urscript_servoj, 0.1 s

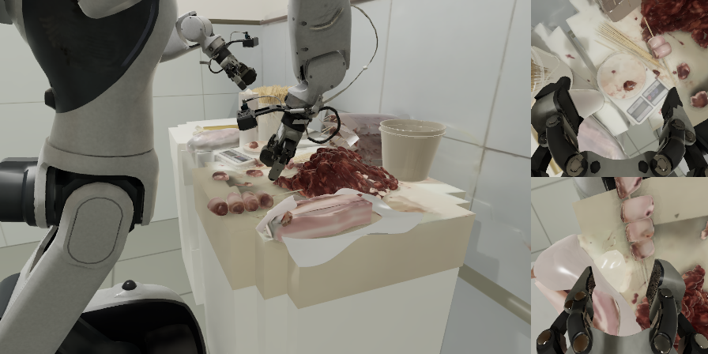R joints 35 -62 -64 -102 -96 -32 -39, 289 -171 110, -37 20 -91, 26 96 10, 67. L joints 93 -41 -106 -130 32 -13 -70, 400 289 259, 61 -32 -73, -55 -83 -11, 99. Camera 14 -831 355, 35 87 -34, 93 -37 0
servoj([0.6088, -1.0893, -1.1115, -1.7857, -1.6712, -0.5531, -0.6866]) # right
rq_move(114) # right
servoj([1.6188, -0.7190, -1.8536, -2.2701, 0.5589, -0.2276, -1.2237]) # left
rq_move(46) # left

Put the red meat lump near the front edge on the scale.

servoj([0.6951, -0.9748, -1.1773, -1.7971, -1.6951, -0.5264, -0.7377]) # right
rq_move(112) # right
servoj([1.6494, -0.6723, -1.7973, -2.2948, 0.5678, -0.2526, -1.2043]) # left
rq_move(56) # left
